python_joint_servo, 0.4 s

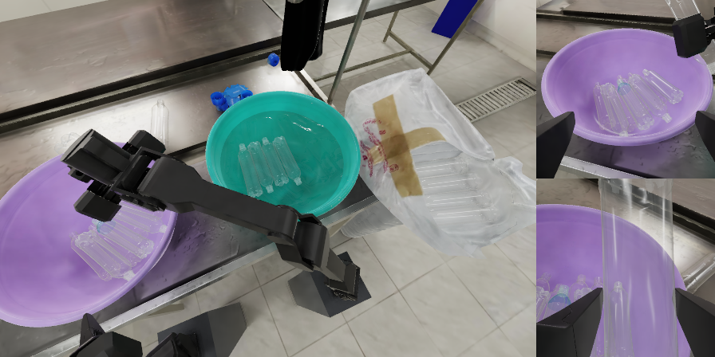R joints 52 120 129 -39 12 -1, 395 208 312, 69 53 -49, 65 -75 12, 48. L joints 18 31 87 -82 0 1, 90 260 374, 85 28 -44, 31 -95 -1, 86. Camera 49 -19 716, 44 -17 -88, -36 -93 0
right.servo_j([0.906, 2.096, 2.249, -0.681, 0.216, -0.014])
right.gripper.move(0.048)
left.servo_j([0.322, 0.538, 1.525, -1.435, 0.003, 0.010])
left.gripper.move(0.086)

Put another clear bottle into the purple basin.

right.servo_j([0.936, 2.116, 2.278, -0.672, 0.219, -0.009])
right.gripper.move(0.041)
